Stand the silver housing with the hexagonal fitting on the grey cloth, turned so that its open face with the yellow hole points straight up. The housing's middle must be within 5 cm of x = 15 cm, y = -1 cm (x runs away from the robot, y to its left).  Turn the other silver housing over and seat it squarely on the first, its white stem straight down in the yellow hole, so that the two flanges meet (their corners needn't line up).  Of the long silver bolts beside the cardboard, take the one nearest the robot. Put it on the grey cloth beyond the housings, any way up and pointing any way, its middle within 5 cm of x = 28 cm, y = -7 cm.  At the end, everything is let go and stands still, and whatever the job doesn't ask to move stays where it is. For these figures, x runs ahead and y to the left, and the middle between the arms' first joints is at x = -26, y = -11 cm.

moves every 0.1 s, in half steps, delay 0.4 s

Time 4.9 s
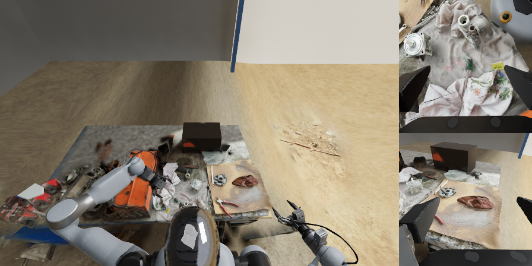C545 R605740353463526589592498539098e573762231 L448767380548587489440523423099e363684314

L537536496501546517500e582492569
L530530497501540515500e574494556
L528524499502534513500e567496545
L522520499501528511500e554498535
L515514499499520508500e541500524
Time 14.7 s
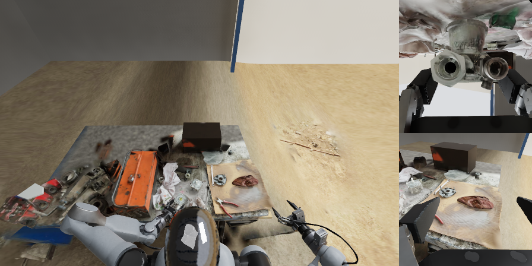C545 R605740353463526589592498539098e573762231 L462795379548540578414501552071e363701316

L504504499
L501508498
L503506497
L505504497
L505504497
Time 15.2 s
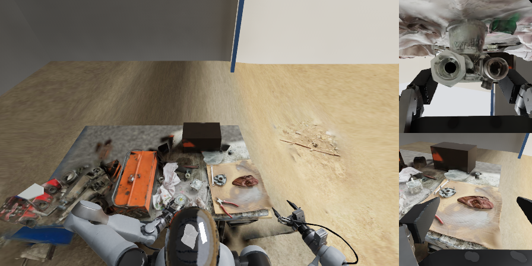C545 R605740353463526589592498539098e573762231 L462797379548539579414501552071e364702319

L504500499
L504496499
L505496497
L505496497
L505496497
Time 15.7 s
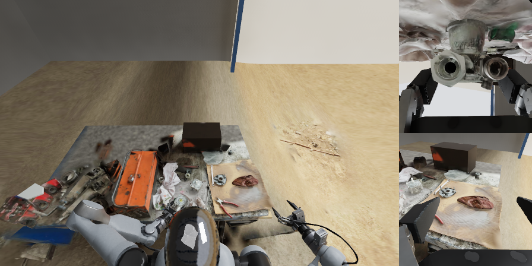C545 R605740353463526589592498539098e573762231 L462799379548539579414501552071e365703320

L505496497
L505496497
L504496499
L503496499
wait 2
L502498501500500500522
L502498501500500500522
L500500500500500500518
L495510496497500501506
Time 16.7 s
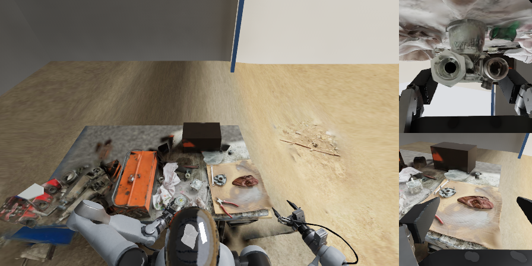C545 R605740353463526589592498539098e573762231 L463799378548538579415500552071e365703320

L494510494
L493512496
L493512496
L493500496
L494488494
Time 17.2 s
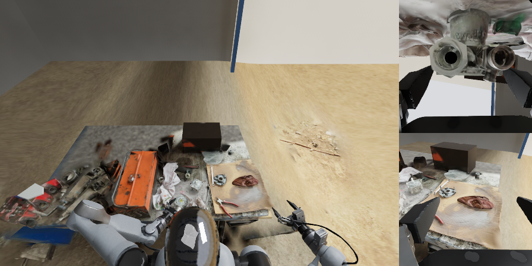C545 R605740353463526589592498539098e573762231 L464797379549537579415501553091e365703320

L494492494
L494492492
L494488494
L496482494496500499500
L496482492
L492484493496498499500
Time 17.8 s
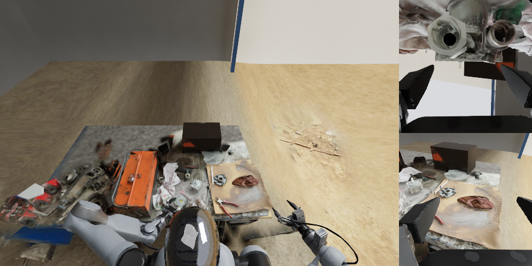C545 R605740353463526589592498539098e573762231 L464793379549536579415501553091e364701318

L494492492
L494494494493498496500
L496488494491498489500
L495482496492498487500
L493488496493498489500e483500461
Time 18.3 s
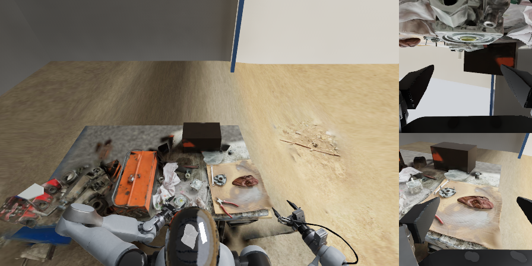C545 R605740353463526589592498539098e573762231 L464786379550535579415503552091e361697313

L493486496492498485500e483504456
L493486496490498480500
L494484498490498480500
L494482500490496480495
L494480498490496478495
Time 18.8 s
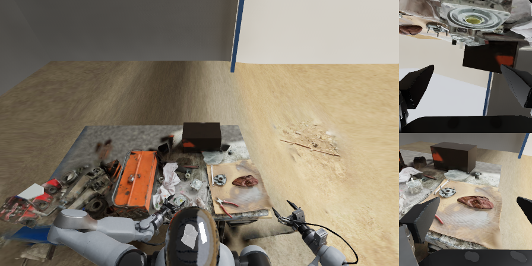C545 R605740353463526589592498539098e573762231 L464780379553533578416515551091e358695306

L497482497490498478500
L496482499490498480500
L494482500490496478500e492508468
L494482498490496478500e493508470
L495486496490498480495
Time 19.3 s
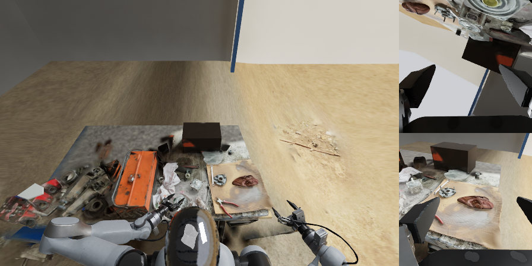C545 R605740353463526589592498539098e573762231 L464773379558527577420537548087e355695297

L497482497490498478495
L496486499492498480500
L496494499492498487500
L494498498491498489500
L497502497494498494500
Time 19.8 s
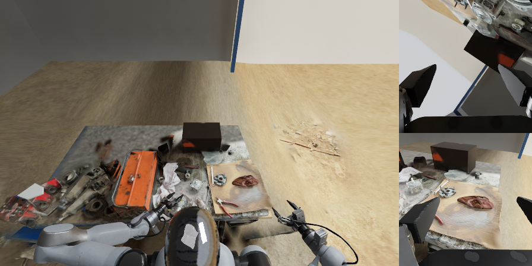C545 R605740353463526589592498539098e573762231 L463765379562519576429556543084e353695291

L497508495
L497512495
L497512495
L497514495
L497514497
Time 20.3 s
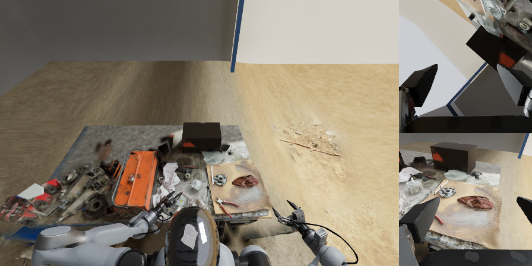C545 R605740353463526589592498539098e573762231 L463761380562515577435565540082e353695289

L497514497
L497514495
L497512495
L497512495
L497514495
L499514497
L499514497
L497514497
L495514496
L495514496
R495496509e506498502 L495514496
R481486532503494499500e525494508 L497514497
R454474563505486497500e551486517 L497514497
R429468586506480496500e574478525 L497512497
R402470598502476494500e590468534 L497512497
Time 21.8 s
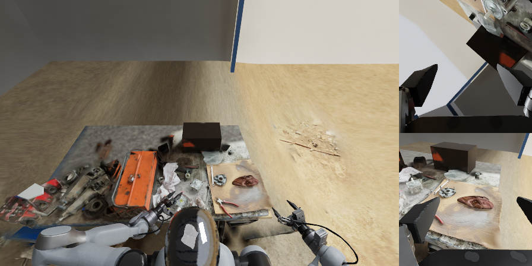C545 R605740353463526589592498539098e575761232 L463761380562515577435565540082e353695289

R381480599499472496500e600458542 L497512497
R365494590495472496500e604448547 L497510497
R357516575489474494500e603438551 L497510497
R355536555484476492500e597430556 L499506497
R367556534480478491500e587424554 L499506497
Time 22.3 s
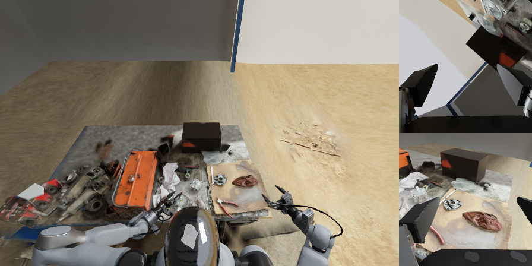C545 R590733373452525584586494551098e590756237 L463762380562515577435565540082e353695289

R386572513478482489500e575422552 L499506497
R411580500477488488500e561426545 L499506497
R434576491478492489500e548436539 L499506497
R456562486484494491500e532450530 L499506497
R475540487490496492500e518470516 L500504500
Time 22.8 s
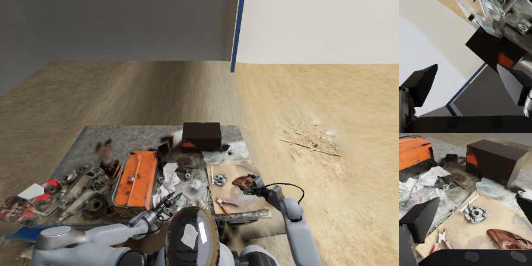C545 R557740389439537570575497567098e614739250 L463762379562516577435565540082e353695289

R489516494e508488509
R494502498
hold
hold
hold
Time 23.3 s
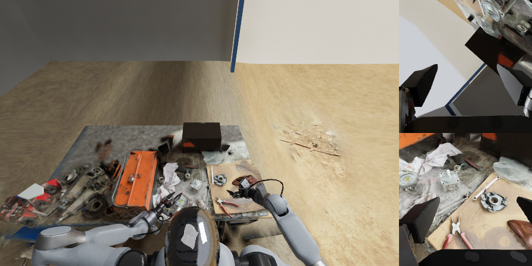C545 R545754388439551561571500570098e624726258 L463763379562516577435565539082e353695289

hold
Re500502500
R493502502499500502500e499504504
R486502504498498506500e497508508
R479502506499498508500e496514513
R473504510499498510500e494518517
R463504511496498511500e494522525
R455504515496496513500e493524534
R445504513496494513500e492526537
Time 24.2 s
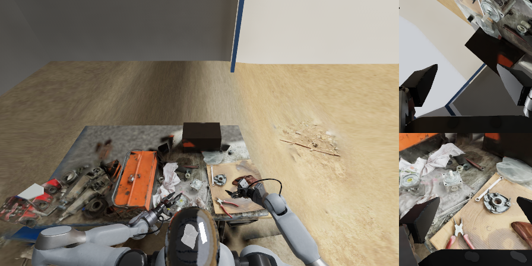C545 R542754388438550560570502571098e624727260 L463763379562516577435565539082e353695289

R440504516496494513500e490526543
R430504513495492515500e490524549
R424506513494490513500e490522556
R418504511494488513500e487518563
R413504507494488511500e488514568
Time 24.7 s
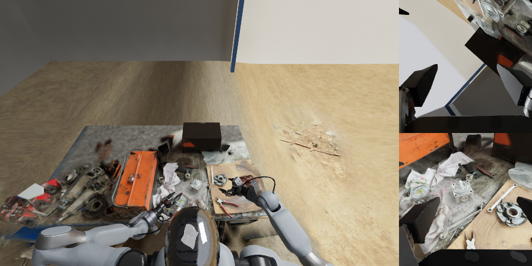C545 R531755391431545556567511574098e622732268 L463763379562516577435565539082e353695289

R410506506493486508500e487508571
R405506500494484506500e486502580
R408510499495484503500e486494582
R411516494494482498500e485486584
R417518491493482496500e484478585
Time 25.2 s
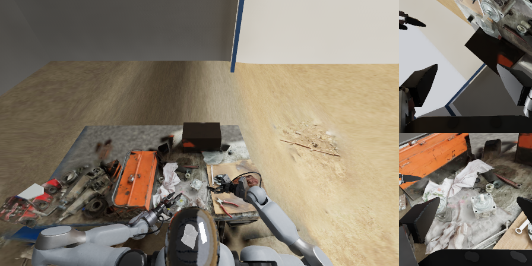C545 R510756393421540547558523579098e619736283 L463763379562516577435565539082e353695289

R425524492494484492500e485470584
R435532491496486488500e484462581
R448536491497486484500e484454579
R460540495497486482500e484446575
R475542500498488480500e483440570
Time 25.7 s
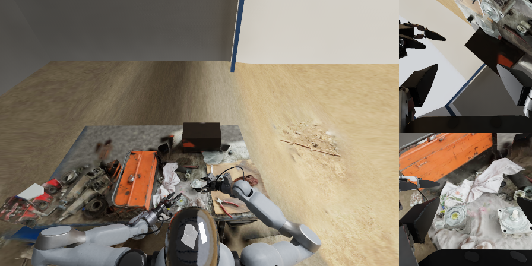C545 R488759392415542532546527585098e616733304 L463763379562516577435565539082e353695289

R492546506499492477500e485434565
R504546512500494475500e486430556
R517546518502496475500e484428549
R532544525502498473500e486428542
R541540528502500473500e486430535
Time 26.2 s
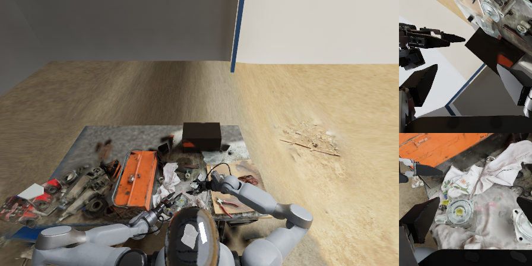C545 R478768391420556521540523589098e612720323 L463763379562516577435565539082e353695289

R548534533504502476500e487432527
R554530535504504476500e489436522
R554522535505504478500e488442517
R551516532504502480500e490448511
R547512530505504485500e493456508
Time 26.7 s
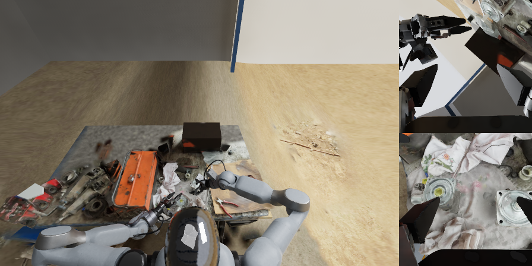C545 R484778396434572521542513590098e609702334 L463763379562516577435565539082e353695289

R540508526504504489500e494464506
R530506518503502492500e494474504
R515502511502502494500e495484503
R503500503e497494503
hold
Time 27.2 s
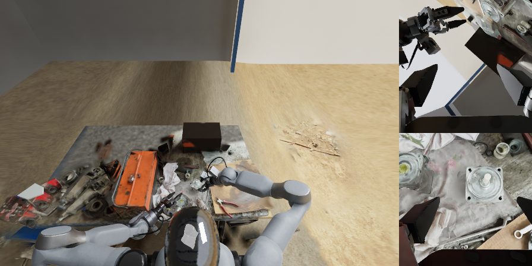C545 R497783404447581526547502588098e607689337 L463763379562516577435565539082e353695289

hold
hold
hold
hold
hold
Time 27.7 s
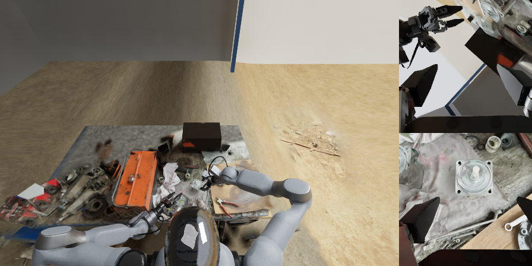C545 R501783406450582527548500588098e606686338 L463763379562516577435565539082e353695289

hold
R497508503
R492514506
R489520507
R489524509e474486521
R488526511e471482524
R494524513
R494524513
R488524511
R489526509e475498519
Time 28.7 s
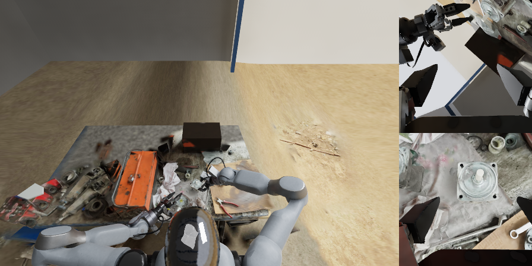C545 R497787407450582527548500588098e602686341 L463763379562516577435565539082e353695289

R488526511e473496518
R492524512
R492522512
R489524509
R488526511
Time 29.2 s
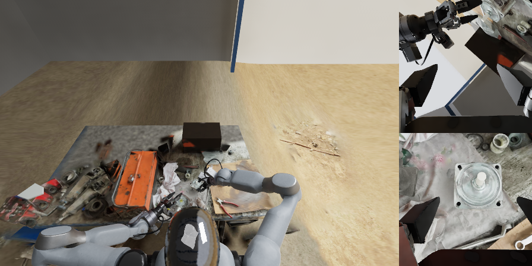C545 R494793409450582527548500588098e597686345 L463763379562516577435565539082e353695289

R491520508
R493516508
R491518510e482502511
R491514508e482500511
R498510506
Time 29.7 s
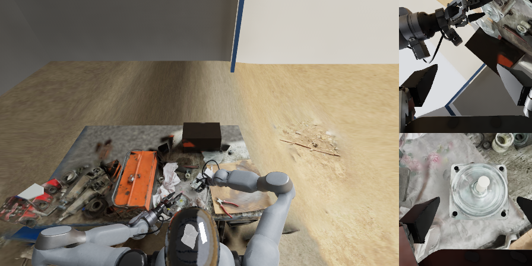C545 R491799411450583527548500588098e592688348 L463763379562516577435565539082e353695289

R500504506500502500460
R499502504499502502460
R500500500500500500460
R500500500500500500460
R500500500500500500460
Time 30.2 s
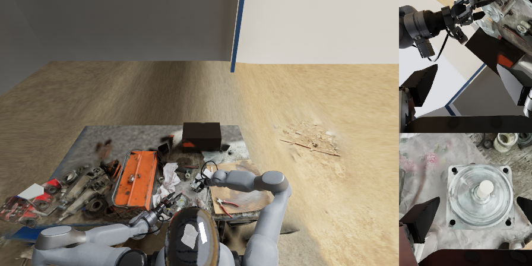C545 R489802412451583527548500588094e589689350 L463763379562516577435565539082e353695289

R500500500500500500460
R500488500
R500476500
R499474504
R497466509
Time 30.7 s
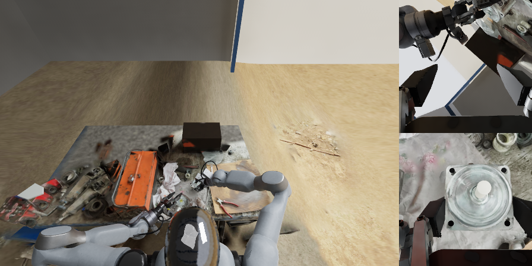C545 R489802413451583527548500587075e589689350 L463763379562516577435565539082e353695289

R496462507
R493456508
R493456508
R495456509e501468496
R495464509e499470497
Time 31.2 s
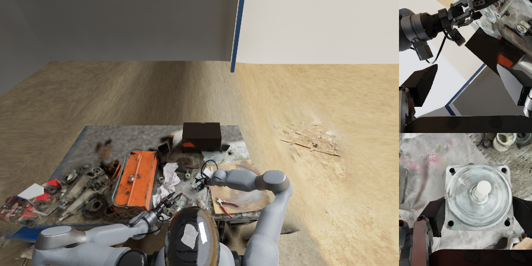C545 R490799412452584526548500588075e589687350 L463763379562516577435565539082e353695289

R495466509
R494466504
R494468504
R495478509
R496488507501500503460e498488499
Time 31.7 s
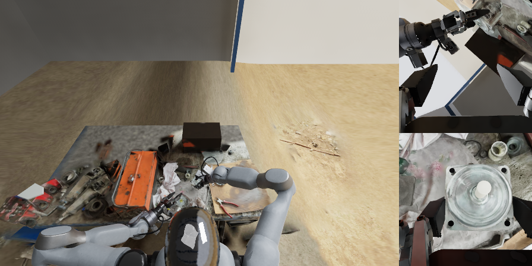C545 R490792412452583527549500587075e590681349 L463763379562516577435565539082e353695289

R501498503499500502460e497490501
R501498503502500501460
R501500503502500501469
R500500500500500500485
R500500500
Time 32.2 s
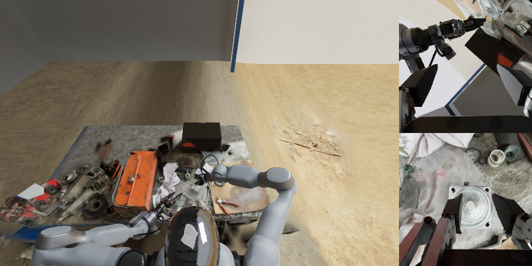C545 R489787412450583527548501588036e590679348 L463763379562516577435565539082e353695289

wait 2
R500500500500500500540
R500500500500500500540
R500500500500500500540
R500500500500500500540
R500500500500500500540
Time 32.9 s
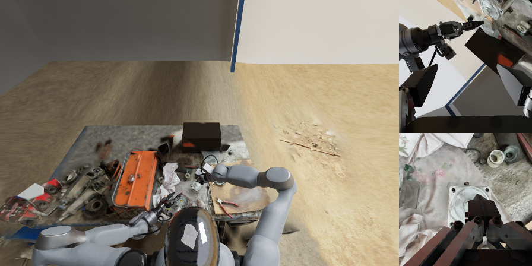C545 R489787413450582527548500588004e590678348 L463763379562516577435565539082e353695289

R500500500500500500540
R500500500500500500530
R500500500500500500517
R500500500500500500506
hold
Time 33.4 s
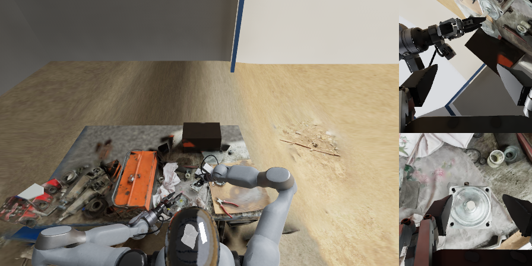C545 R489787413450582527548500588074e590678348 L463763379562516577435565539082e353695289

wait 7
R501504496
R503506492
R503516491
R503524492500502500500
R505526491
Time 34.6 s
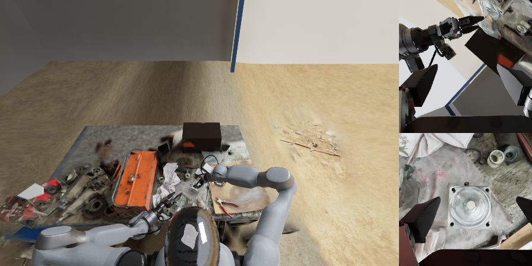C545 R489787412451583527548500588097e590678348 L463763379562516577435565539082e353695289

R503520492
R501518496
R502518501
R502518501
R502518501
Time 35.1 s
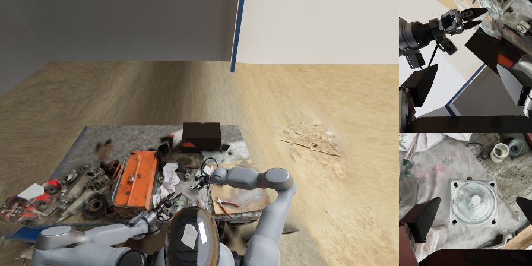C545 R489792410451583528549500587097e590680349 L463763379562516577435565539082e353695289

R500516500
R500514500
R499512502
R501512503
R501508503
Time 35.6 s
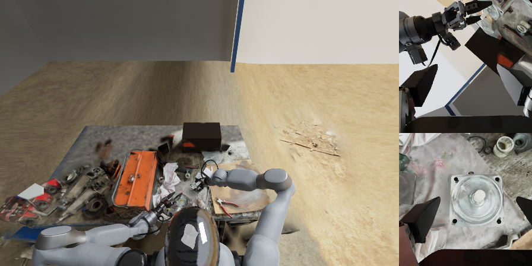C545 R490796410451583527549500587097e590682349 L463763379562516577435565539082e353695289

R502508501
R499510502
R502512501
R501512503
R501510503
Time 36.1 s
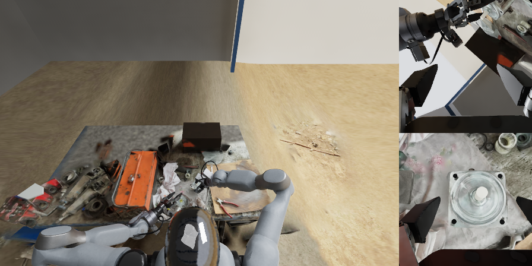C545 R490798410451583527549500587097e589684350 L463763379562516577435565539082e353695289

R499510502
R499508502
R502508501
R501508503
R501506503502502501460
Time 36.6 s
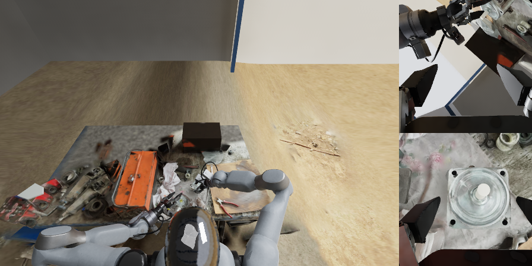C545 R490800410451583527549500587097e589685350 L463763379562516577435565539082e353695289

R501502503502502501460
R499502497499500502460e497494501
R501500498499500502460e497494501
R501500498500500500460
R500500500500500500460
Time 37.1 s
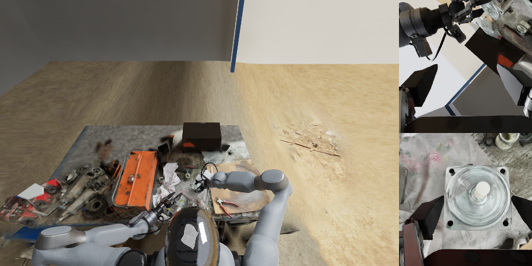C545 R490802410451582528550499587081e588686350 L463763379562516577435565539082e353695289

hold
hold
hold
hold
R500488500 L500500500499500497500
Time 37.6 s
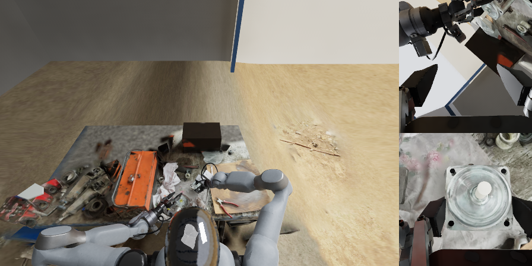C545 R490802410451582528550500587075e588685351 L463763379562516577435565539082e353695289

R500478500
R497466501 L498500499499500496500
R496460507 L498500499498500493500
R496458507 L498502499498500493500
R494456506 L500500500500500494500
R494456506 L500500500499498496500
R490456505499502508490 L500500500498498493500
R489458503498506512490 L500498500497500491500
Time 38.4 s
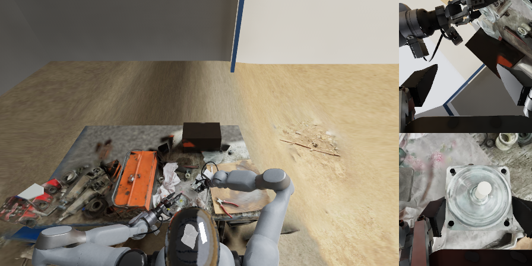C545 R491798409452583527550500587075e589682350 L463763379563515576438568538082e353696289

R491460501498506512490 L498500499496500492500
R489458501500506513490 L498500499498498493500
R485458499499508516490 L498500499499498491500
R483460494495510522490 L500500500497500491500
R482464492494512523490 L498500499497500491500
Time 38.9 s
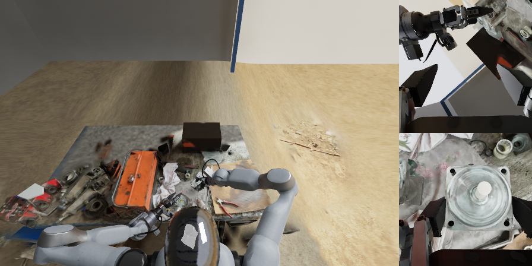C545 R490791408449582527552504586075e592679347 L463763379563512577442573536082e353696291

R487474496497508516490 L500500500498500493500
R487474496497508516490 L498502499498498493500
R485466495496510520490 L498500499499498491500
R484464491494512523490 L498502499497500491500
R487472496499508516490 Le504494514
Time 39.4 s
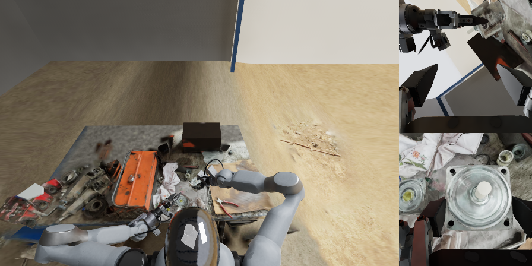C545 R488785405440576527557516581075e598681343 L463763378564509577448578534082e354697292

R489472496497508514490 L500500500497498495500e503496516
R485466493496510520490 L500498500499498491500
R484462492496512524490 L501500496497500489500
R489474494497508516490
R489472494497508516490 L498500499497500495500
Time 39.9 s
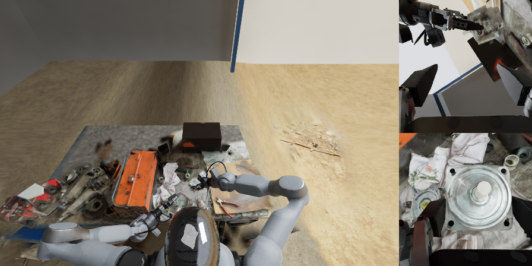C545 R486780402433569529560528575075e603684340 L462763379563507577453582531082e354697294

R485464493495512522490 L500498500497498491500
R484462491494512523490 L498500499497498489500e505502516
R489472494497506514490
R489472494496510518490 L498502499497500495500
R486466491493516527490 L497500501496498488500
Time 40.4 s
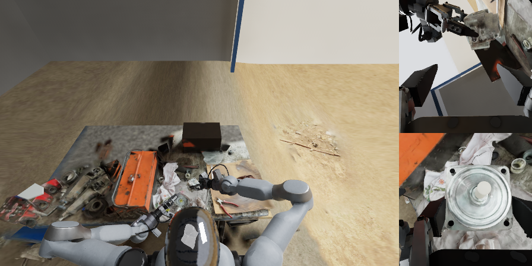C545 R484776400426560531562541567075e607687336 L462763378563504578459586529082e354698296

R489474490495510522490 L500500500497500491500
R487478489494510523490 L501502498497500491500
R485474493492516531490 L498500499496498486500e507504523
R485478487491518535490 L499502497495498484500e510504528
R485478487491518535490 L499502497496498486500
